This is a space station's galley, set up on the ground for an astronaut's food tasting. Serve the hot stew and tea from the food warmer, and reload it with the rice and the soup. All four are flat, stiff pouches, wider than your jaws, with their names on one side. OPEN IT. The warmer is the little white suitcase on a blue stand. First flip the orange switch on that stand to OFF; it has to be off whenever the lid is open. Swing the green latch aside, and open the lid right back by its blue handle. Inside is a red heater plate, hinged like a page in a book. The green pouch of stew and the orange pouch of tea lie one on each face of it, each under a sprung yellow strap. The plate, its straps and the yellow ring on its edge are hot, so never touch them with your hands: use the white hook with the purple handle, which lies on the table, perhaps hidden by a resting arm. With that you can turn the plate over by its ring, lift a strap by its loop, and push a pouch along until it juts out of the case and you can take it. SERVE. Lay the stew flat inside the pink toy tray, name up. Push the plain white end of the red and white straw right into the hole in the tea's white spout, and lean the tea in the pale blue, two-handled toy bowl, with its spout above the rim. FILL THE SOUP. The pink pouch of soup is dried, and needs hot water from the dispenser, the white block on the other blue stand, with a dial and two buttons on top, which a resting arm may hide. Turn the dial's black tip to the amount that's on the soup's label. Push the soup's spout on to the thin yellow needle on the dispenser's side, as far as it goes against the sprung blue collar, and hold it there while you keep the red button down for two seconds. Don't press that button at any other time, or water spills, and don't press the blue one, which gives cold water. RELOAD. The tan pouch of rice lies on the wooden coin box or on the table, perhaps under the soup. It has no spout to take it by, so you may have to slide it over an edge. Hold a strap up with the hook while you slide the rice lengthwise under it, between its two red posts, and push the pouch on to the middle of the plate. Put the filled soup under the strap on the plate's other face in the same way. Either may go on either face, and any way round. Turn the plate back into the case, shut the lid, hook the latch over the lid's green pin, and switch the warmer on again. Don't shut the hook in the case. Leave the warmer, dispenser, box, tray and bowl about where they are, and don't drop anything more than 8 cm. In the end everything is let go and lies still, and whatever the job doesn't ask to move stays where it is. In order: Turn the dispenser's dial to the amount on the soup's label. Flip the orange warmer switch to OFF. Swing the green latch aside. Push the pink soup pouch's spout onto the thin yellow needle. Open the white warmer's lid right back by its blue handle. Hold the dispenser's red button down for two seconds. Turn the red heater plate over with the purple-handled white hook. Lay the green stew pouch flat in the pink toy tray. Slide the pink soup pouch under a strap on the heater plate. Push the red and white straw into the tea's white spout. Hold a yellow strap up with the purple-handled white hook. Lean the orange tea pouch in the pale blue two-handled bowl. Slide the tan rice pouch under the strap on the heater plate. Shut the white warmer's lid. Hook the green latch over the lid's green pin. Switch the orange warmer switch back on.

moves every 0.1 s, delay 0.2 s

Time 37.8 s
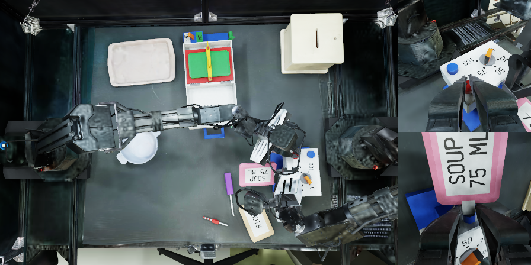C586 R552692235497588548497452588016 L561679242580537453451496413000

R504500501
R503500501
R502500501
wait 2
L500503500
L500507500
L499511500
L499514500
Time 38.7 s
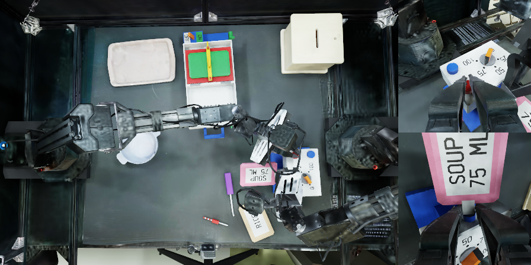C586 R552692235498588548498452588016 L561680242580537453451496413000

L499514500
L498515500
L498511500
L497509500
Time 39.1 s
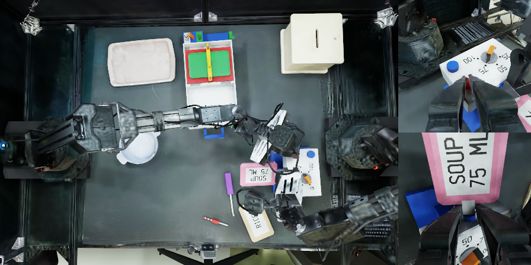C586 R552692235498588548498452588016 L562682242580537453451497413000

L497510500
L497509500
L497509500
L497509500
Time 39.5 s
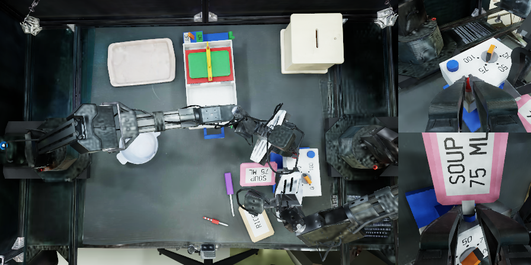C586 R552692235498588548498452588016 L562682242581536453451496413000

L498507500
L498506500
L499504500
L499503500
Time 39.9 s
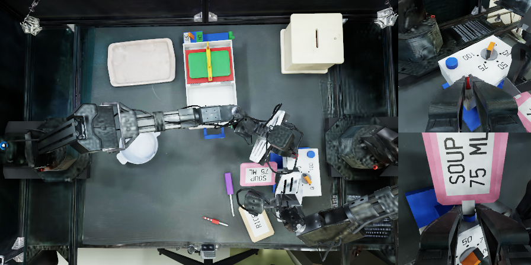C586 R552692235498588548498452588016 L561683242580537453451496413000

L499503500
L500503499
L500502500
L499503500
L499503500
L500502500
L500502500
L500502500
L499503500
L499503500
L500502500
L500502499
hold
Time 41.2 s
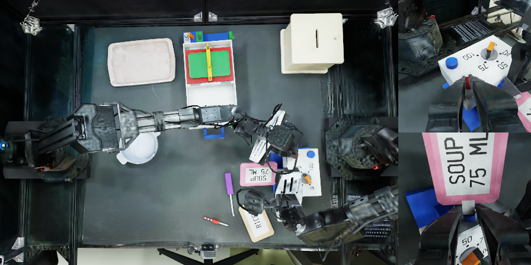C586 R552692235498588548498452588016 L561683242580537453451496413000

hold
hold
hold
hold
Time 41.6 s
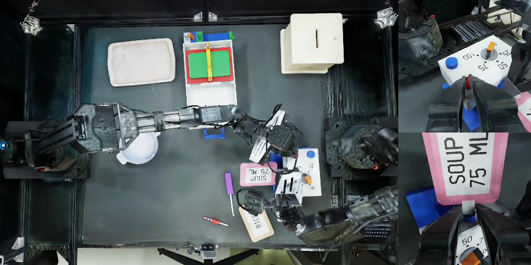C586 R552692235498588548498452588016 L561683242580537453451496413000

hold
hold
hold
hold
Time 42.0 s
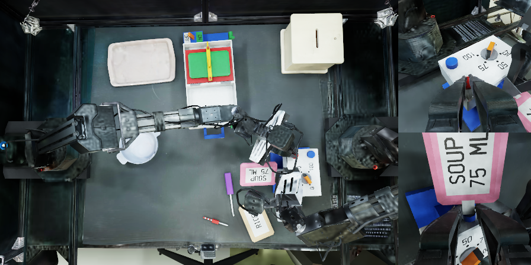C586 R552692235498588548498452588016 L561683242580537453451496413000

hold
hold
hold
hold
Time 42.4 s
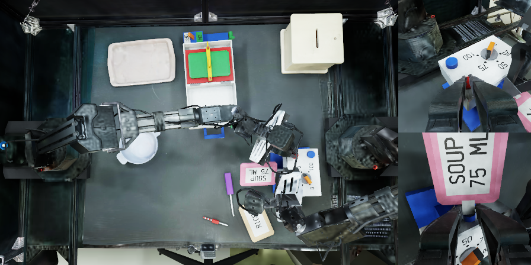C586 R552692235498588548498452588016 L561683242580537453451496413000

hold
hold
hold
hold
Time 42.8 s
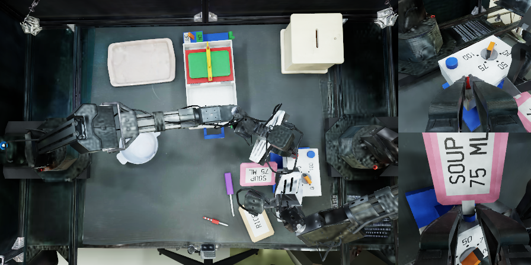C586 R552692235498588548498452588016 L561683242580537453451496413000

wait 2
L498497501
L496493502
L488481506
L481471512
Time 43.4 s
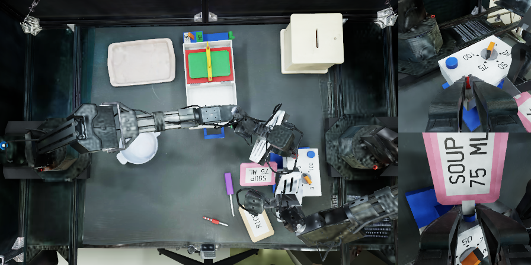C586 R552692235498588548498452588016 L561683242580537453451496413000

L471454523497499499500
L465437532494497497500
L459427540489494496500
L454429544484492497500
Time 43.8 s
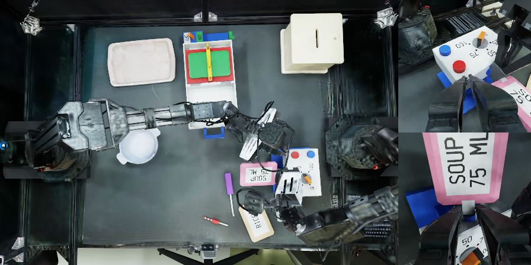C586 R552692235498588548498452588016 L552681244577541451450492414000

R495499500 L449438545479491498540
R490499500 L445445546476490499540
R484500500 L442456548473488500540
R477500499 L440465548471486500524
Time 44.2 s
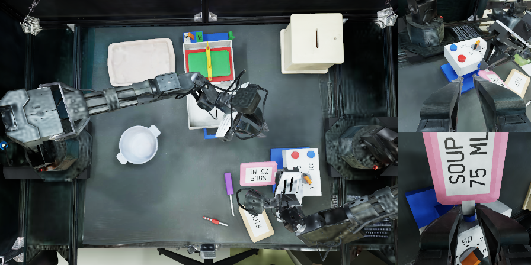C586 R552692235498588548498452588016 L535665258580533450457474414020

R475500499 L440477549470484500510
R477500499 L440485549470483499500
R482500499 L440495548468482499500
R486501498 L441502548468481499500
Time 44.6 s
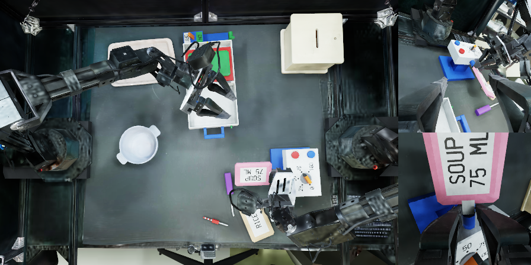C586 R548692235500588548497452588016 L514660276587520454473442423053

R482503495498496498490 L443510547467479499500
R474505493496493496490 L445516545467478499500
R458509489492486491490 L448525544467478499500
R444512484488480487490 L450535543467477500500
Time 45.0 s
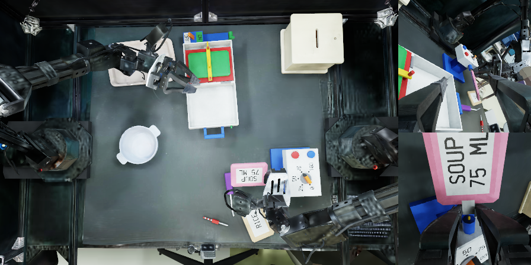C586 R545692234501588548493452588016 L493665293595507470490414449053

R430515481484473486490 L456538539470478500500
R422517478482469487490 L461538534473480499500
R419517477480465490490 L472530525480485499500
R418517477479463493490 L480520519486489499500
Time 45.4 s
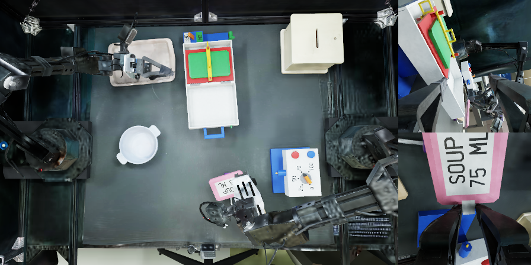C586 R527697229507593536460470586016 L476679308600501493500401485053

R420516477479462498490 L489509511493494499500
R422516479480462501490 L495502507498496499500
R434515482483468504490 L498498505
R446514486486475505490 L498497504
